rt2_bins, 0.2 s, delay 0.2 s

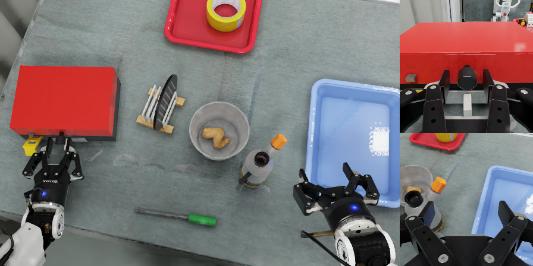R 393 -246 227, 77 28 -58, 34 -94 0, 87. L 365 349 89, 97 19 -17, 19 -98 -1, 44. Camera 156 -42 1052, 30 6 -95, 21 -98 0

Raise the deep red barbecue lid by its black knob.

0 128 128 128 128 128 128 0 128 128 128 128 128 128 203
